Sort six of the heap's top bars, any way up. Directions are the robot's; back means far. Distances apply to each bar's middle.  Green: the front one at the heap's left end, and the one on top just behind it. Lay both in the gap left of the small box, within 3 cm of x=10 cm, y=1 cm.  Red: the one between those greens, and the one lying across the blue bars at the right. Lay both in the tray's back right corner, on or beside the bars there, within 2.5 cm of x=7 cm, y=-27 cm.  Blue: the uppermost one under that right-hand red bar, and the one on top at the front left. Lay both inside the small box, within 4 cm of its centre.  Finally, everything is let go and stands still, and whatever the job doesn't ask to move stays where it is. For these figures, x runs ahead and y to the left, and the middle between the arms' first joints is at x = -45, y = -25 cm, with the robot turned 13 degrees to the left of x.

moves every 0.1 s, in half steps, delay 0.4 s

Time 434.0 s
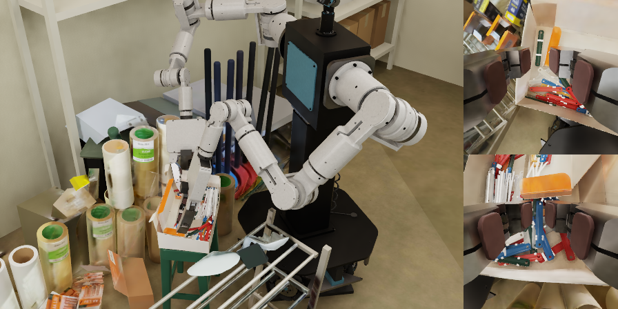C535 R462824652503585447401510510032e459700787 L460814592469594487490510599038e546755562

R500500500500500500505
L500500500500500500511
hold
hold
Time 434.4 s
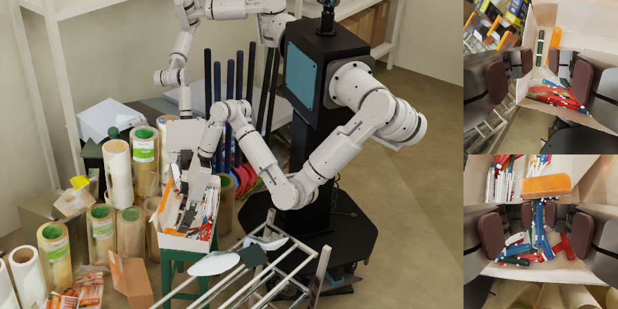C535 R462824652503585447401510510033e459700787 L460814591469594487490511599032e546755562

L500500500500500500512
hold
hold
R500500500500500500506 L500500500500500500510
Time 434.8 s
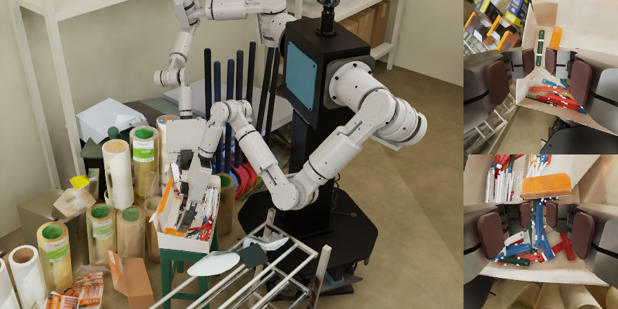C535 R462824652503585447401510510034e459700787 L460814591469594487490511599034e547755562

hold
hold
L500500500500500500512
hold
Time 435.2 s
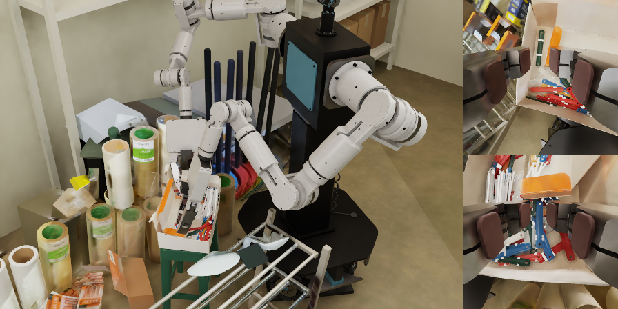C535 R462824652503585447401510510035e459700787 L460814591469594487490511599038e547755562

hold
L500500500500500500511
R500500500500500500506
hold
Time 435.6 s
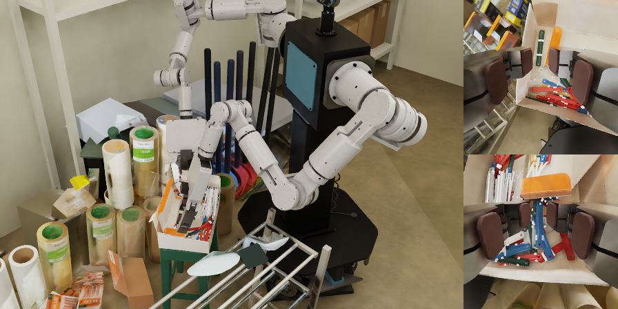C535 R462824652503585447401510510034e459700787 L460814591469594487490511599033e547755562

L500500500500500500511
hold
hold
L500500500500500500511
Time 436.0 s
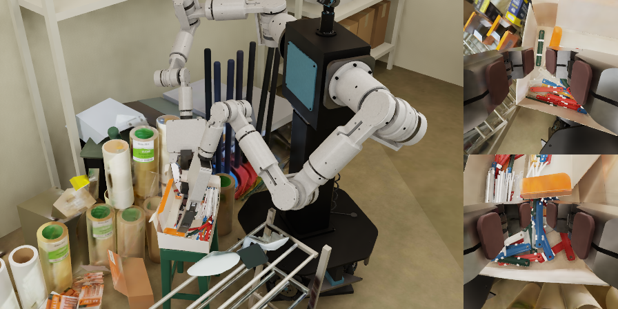C535 R462824652503585447401510510032e459700787 L460814591469594487490511599035e547755562

hold
R500500500500500500506
L500500500500500500511
hold
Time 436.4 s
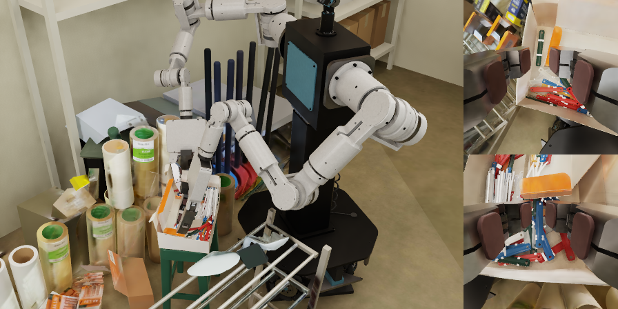C535 R462824652503585447401510510031e459700787 L460814591469594487490511599039e547755562

hold
L500500500500500500511
hold
hold
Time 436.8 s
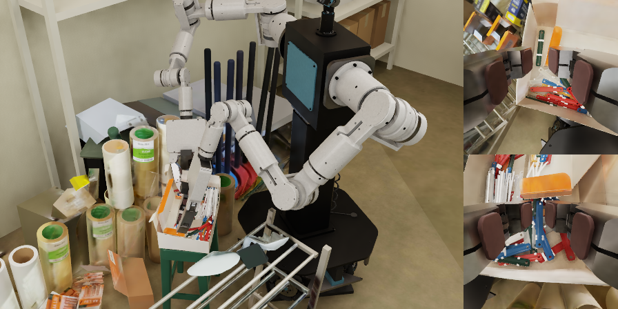C535 R462824652503585447401510510032e459700787 L460814591469594487490511599032e547755562

R500500500500500500505 L500500500500500500511
hold
hold
L500500500500500500511
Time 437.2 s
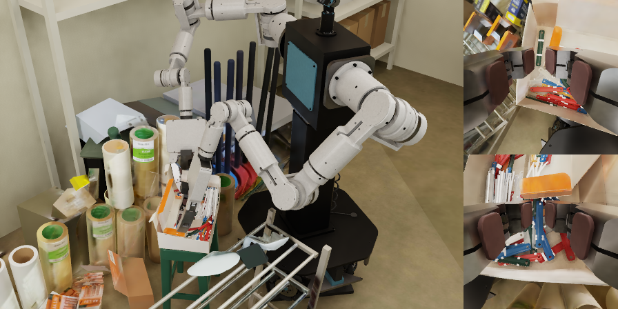C535 R462824652503585447401510510033e459700787 L460814591469594487490511599034e547755562

hold
hold
L500500500500500500512
R500500500502500501506 L500500500
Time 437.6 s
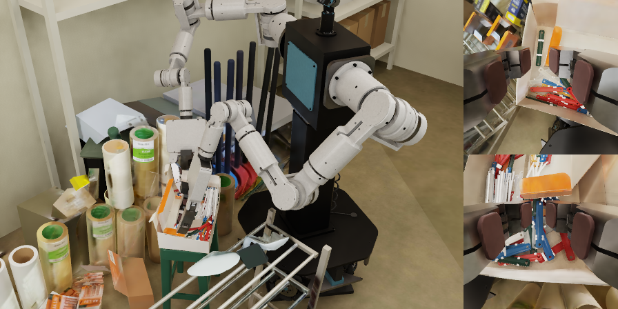C535 R462824652503585447401510510033e459700787 L460814591469594487490511599038e547755562

hold
L500500500500500500510
R500502500500500500506
hold
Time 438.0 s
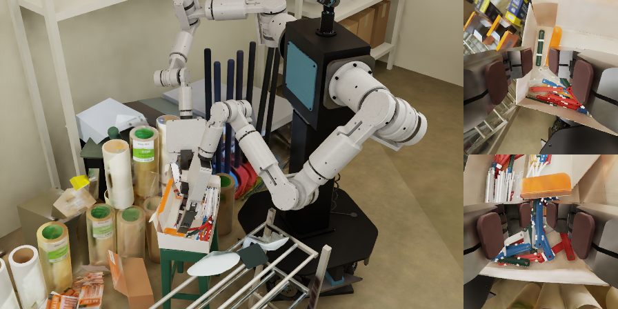C535 R462824652503585447401510510034e459700787 L460814591469594487490511599033e547755562

L500500500500500500512
hold
R500498500500500500505
L501500498500500500510
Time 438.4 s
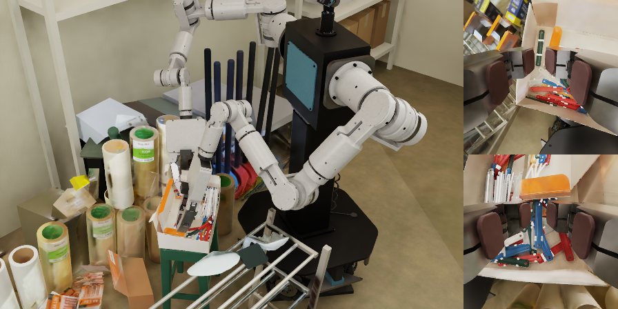C535 R462823651503585447401510510033e459700786 L460814591469594487490511599034e547755562

hold
R500502500500500500505
R500502500 L500500500500500500512
hold
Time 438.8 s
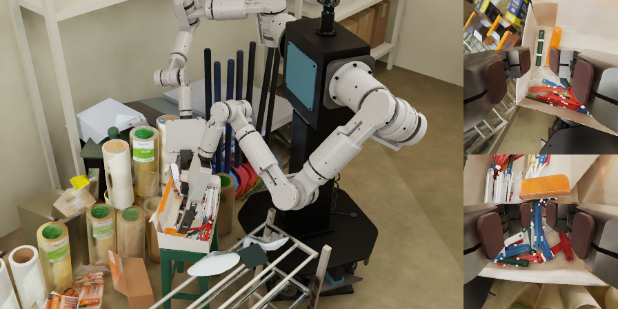C535 R461823651503585447401510510032e459700786 L460814591469594487490511599038e547755562

hold
L499500502500500500511
hold
hold
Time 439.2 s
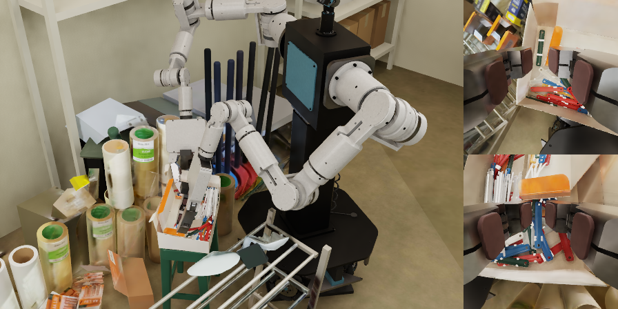C535 R461823651503585447401509510031e459700786 L460814591469594487490511599032e547755561

R500500500500500500505 L500500500500500500511
R500500500
R499500502499500502500
R501502503500500506500 L500500500500500500511
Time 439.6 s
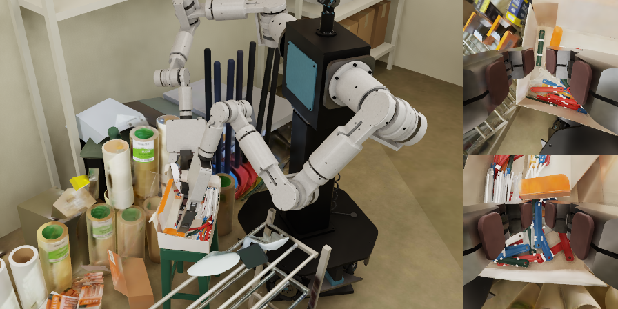C535 R461823651503585447401509510032e459700786 L460814591469594487490511599035e547755561

R501504504502502507500
hold
R500502500 L500500500500500500511
R500506500499500502505
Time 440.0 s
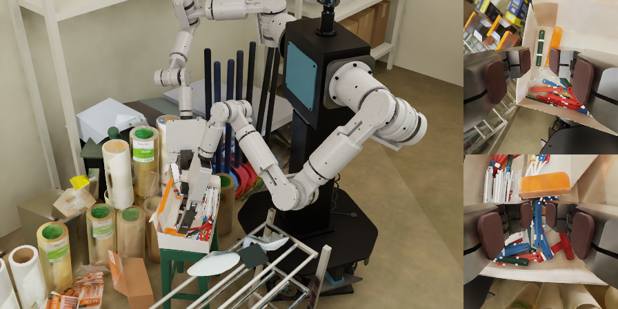C535 R461824652502585447401508510034e459700786 L460814591469594487490511599038e547755561

R500506500
R502504501 L500500500500500500511
R500504500
hold
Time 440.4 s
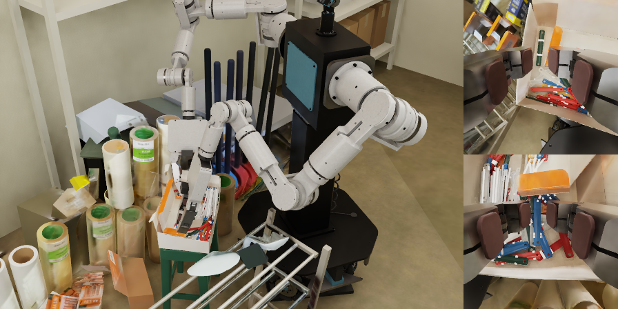C535 R461825653499585448401506511035e459698785 L460814591469594487490511599032e547755561

R500502500 L500500500500500500511
R502504501
R500504500
R500500500 L500500500500500500512
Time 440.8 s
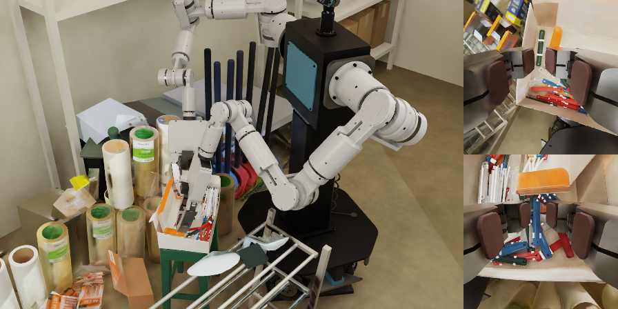C535 R461825652498585448401505511034e459698785 L460814591469594487490511599034e547755561

R500500500
R498502499
L500500500500500500511
hold
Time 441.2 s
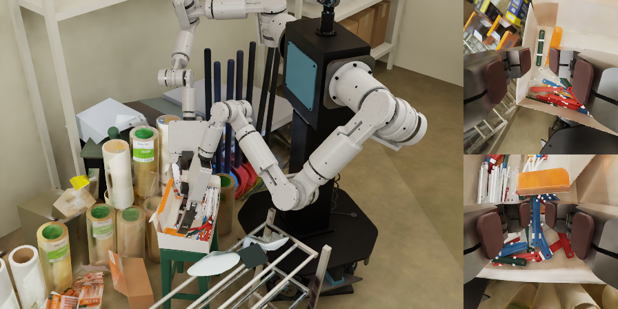C535 R461825652498585447401505511034e459698785 L460814591469594487490511599038e547755561

hold
L500500500500500500511
hold
hold
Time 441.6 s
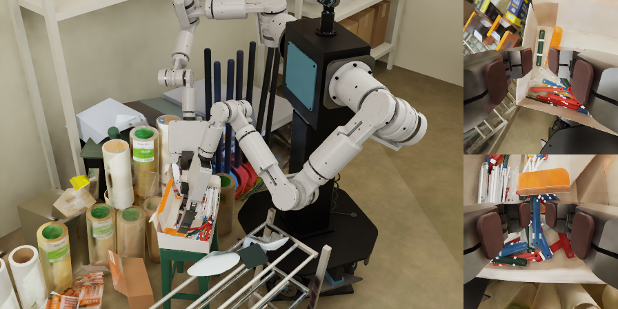C535 R461825652498585447401505511033e459698785 L460814591469594487490511599033e547755561

L500500500500500500511
hold
hold
L500500500500500500511
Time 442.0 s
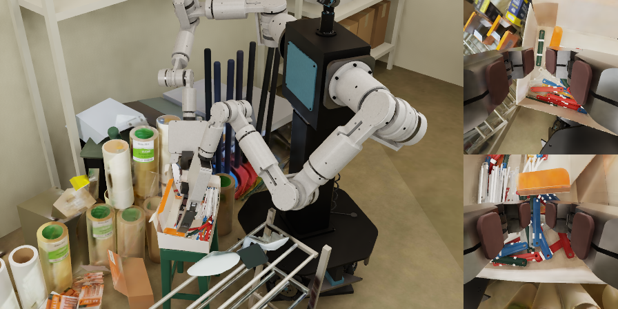C535 R461825652498585447401505511033e459698785 L460814591469594487490511599035e547755561

hold
hold
L500500500500500500511
hold
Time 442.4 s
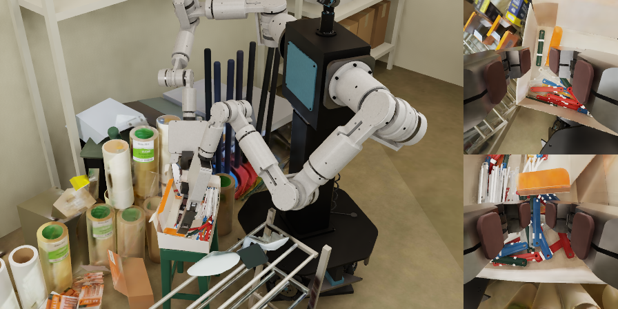C535 R461825652498585447401505511033e459698785 L460814591469594487490511599038e547755561

hold
L500500500500500500512
hold
hold
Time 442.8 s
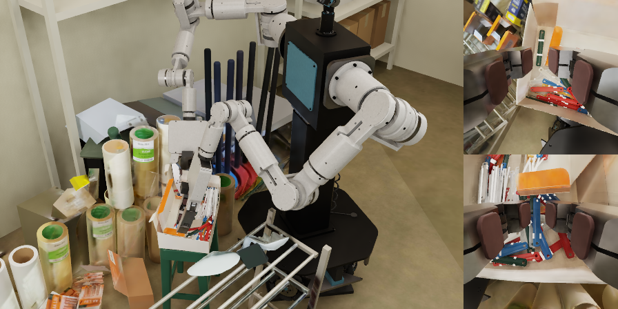C535 R461825652498585447401505511033e459698785 L460814591469594487490511599032e547755561

L500500500500500500510
hold
hold
L500500500500500500512
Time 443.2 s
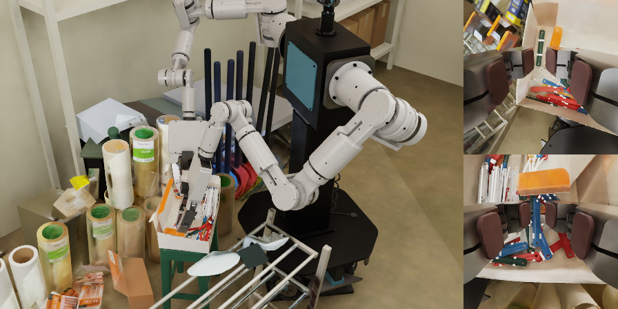C535 R461825652498585447401505511034e459698785 L460814591469594487490511599035e547755561

hold
hold
L500498500500500500510
hold
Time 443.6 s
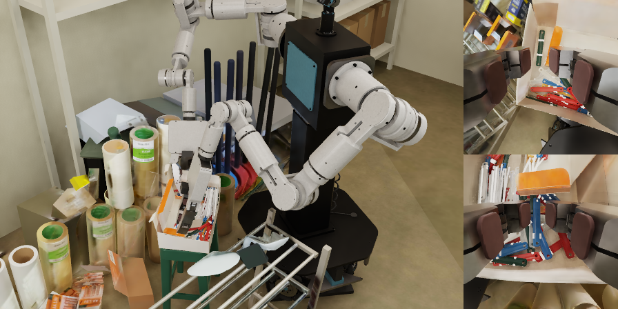C535 R461825652498585447401505511034e459698785 L460814591469594487490511599038e547755561

hold
L500500500500500500512
hold
hold
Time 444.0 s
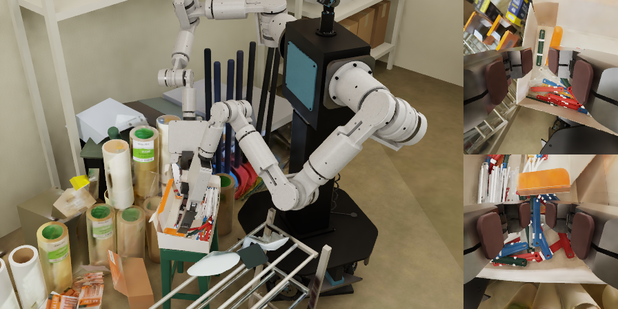C535 R461825652498585447401505511034e459698785 L460814591469594487490511599032e547755561

L500500500500500500511
hold
hold
L500500500500500500511
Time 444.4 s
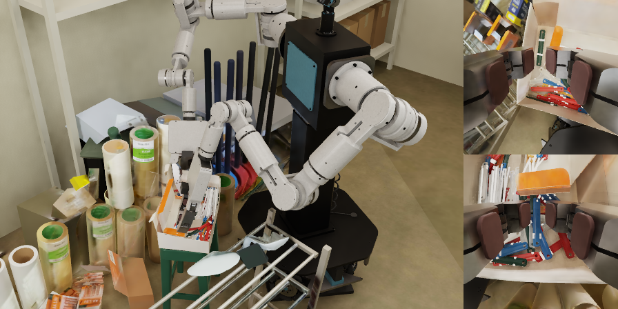C535 R461825652498585447401505511034e459698785 L460814591469594487490511599035e547755561

hold
hold
L500500500500500500511
R502498501
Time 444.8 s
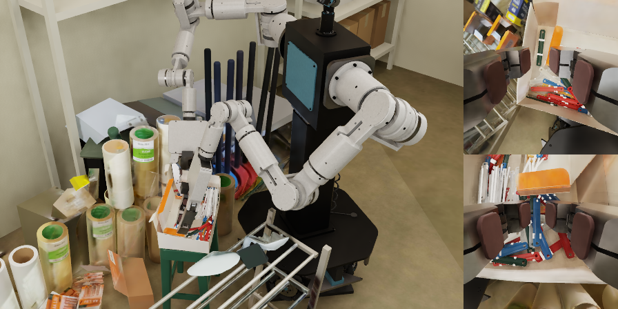C535 R461825652498585447401505511034e459698785 L460814591469594487490511599039e547755561

R504498499
L500500500500500500511
hold
hold
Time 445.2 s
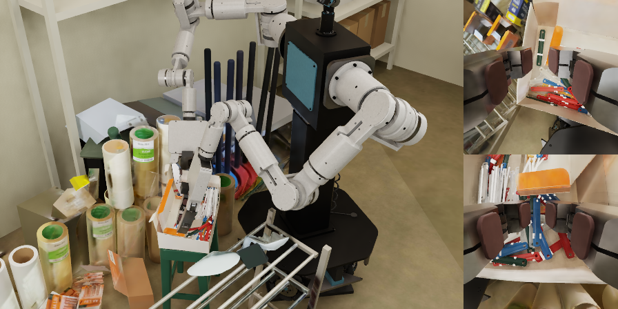C535 R461825652498585447401505511034e459698785 L460814591469594487490511599032e547755561

L500500500500500500511
hold
hold
L500500500500500500511
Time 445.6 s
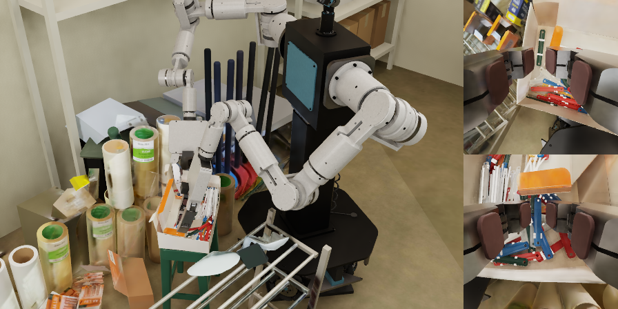C535 R462825652499585447401505511034e459698785 L460814591469594487490511599034e547755561

hold
hold
L500500500500500500511
hold
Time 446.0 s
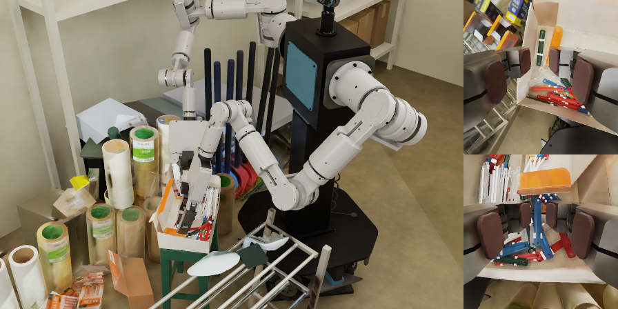C535 R462825652499585447401505511034e459698785 L460814591469594487490511599038e547755561

hold
L500500500500500500512
hold
hold
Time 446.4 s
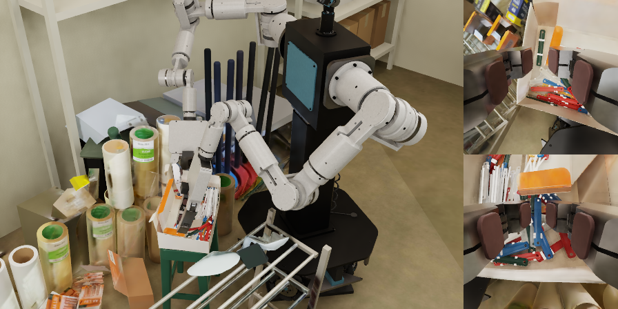C535 R462825652499585447401505511034e459698785 L460814591469594487490511599031e547755561

L500500500500500500510
hold
hold
L500500500500500500512
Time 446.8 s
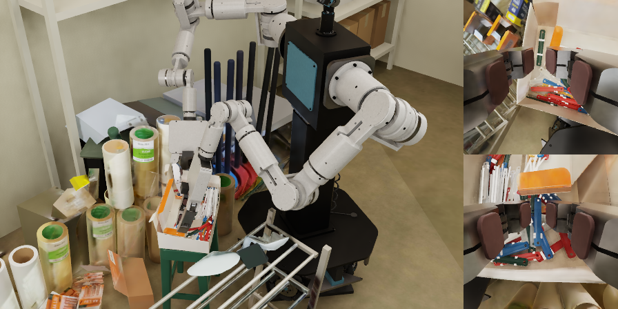C535 R462825652499585447401505511034e459698785 L460814591469594487490511599035e547755561

hold
hold
L500500500500500500510
hold
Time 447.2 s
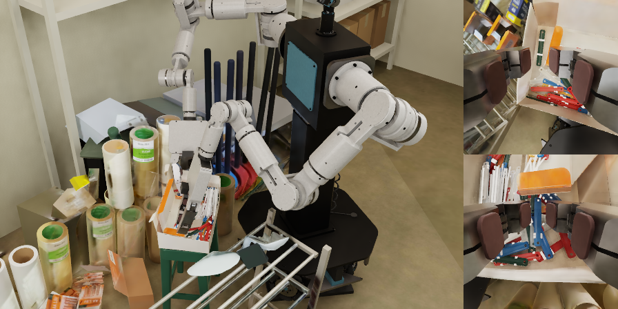C535 R462825652499585447401505511034e459698785 L460814591469594487490511599038e547755561

hold
L500500500500500500512
hold
hold
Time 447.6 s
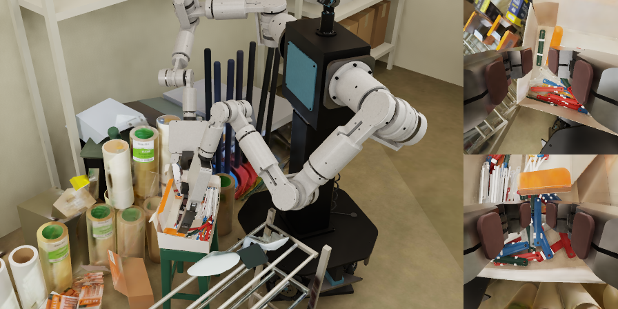C535 R462825652499585447401505511034e459698785 L460814591469594487490511599032e547755561

L500500500500500500510
R500502500
R502504501
R500504500 L500500500500500500512
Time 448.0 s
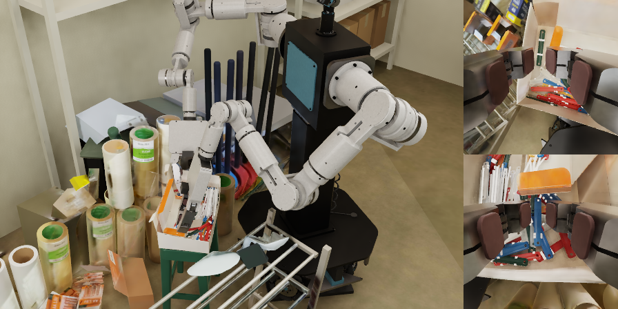C535 R462825652499585447401505511034e459698785 L460814591469594487490511599035e547755561

R500504500
R500500500
L500502500500500500511
hold
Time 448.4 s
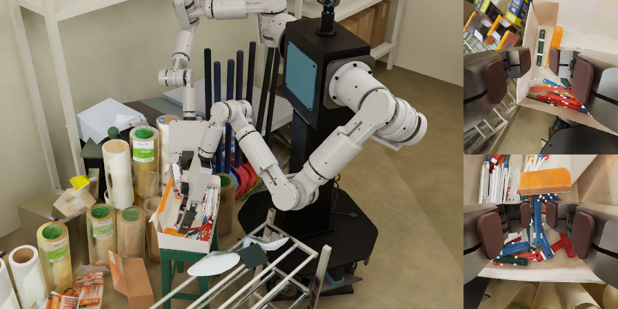C535 R462825652498585447401505511034e459698785 L460814591469594487490511599038e547755561

R499498502
R499496502 L500500500500500500511
hold
hold
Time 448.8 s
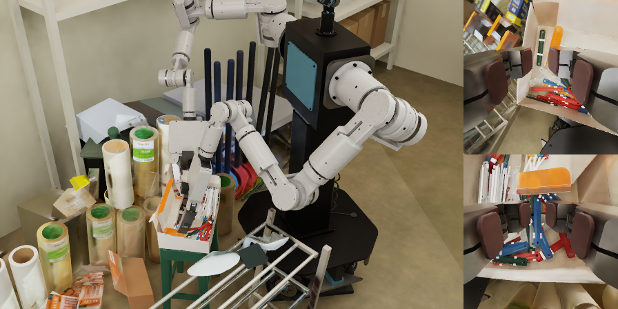C535 R461826652498585447401505511034e459698785 L460814591469594487490511599033e547755561

L500500500500500500511
hold
hold
L500500500500500500511
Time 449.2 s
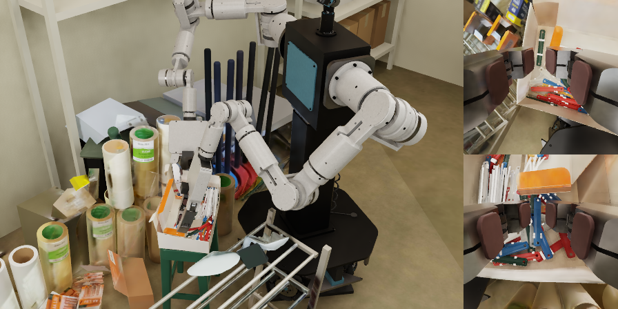C535 R461826652498585447401505511034e459698785 L460814591469594487490511599035e547755561

hold
hold
L500500500500500500511
hold
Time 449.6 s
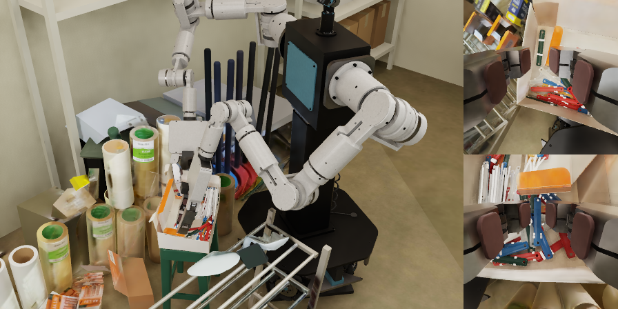C535 R461826652498585447401505511034e459698785 L460814591469594487490511599038e547755561

hold
L500498500500500500511
hold
hold
